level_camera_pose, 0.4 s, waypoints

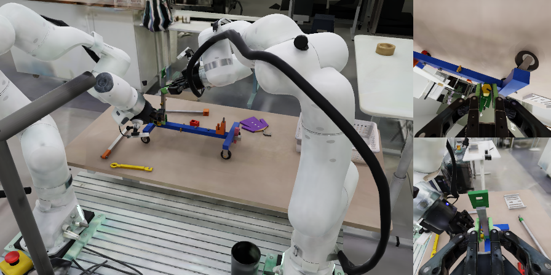R -151 610 1245, -86 42 28, 30 -1 95, 15. L -183 741 1225, 40 74 53, -91 29 28, 19. Camera 829, 0 55 83, 100 0 0
R462652561414542528530499595015 L454685556540574553409529528019

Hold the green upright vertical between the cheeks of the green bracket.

R462653561414542528530499595000 L455685557552569550415546526000
